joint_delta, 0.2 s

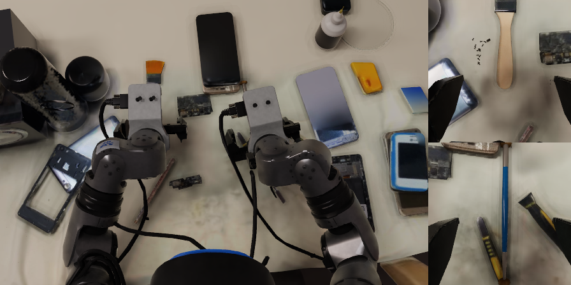R joints -41 -18 17 -5 87 69 -68, 307 -69 51, 51 11 -85, 20 -98 0, 82. L joints -42 24 -11 -2 -98 68 86, 320 106 51, 50 1 -87, 1 -100 -1, 82. Camera 107 7 958, 19 0 -98, -2 -100 0

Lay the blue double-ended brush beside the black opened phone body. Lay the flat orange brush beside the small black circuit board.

R501503503506486493509459 L481504492532553494437461
